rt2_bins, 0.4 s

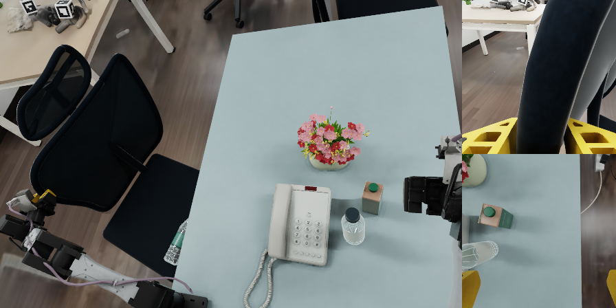R 269 -345 318, 47 2 -88, 1 -100 -2, 94. L 285 916 107, 94 30 -17, 30 -95 0, 30. Camera 3 -203 974, 43 37 -82, 18 -93 -33

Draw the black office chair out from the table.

0 128 128 128 128 128 128 0 128 130 128 128 128 128 255
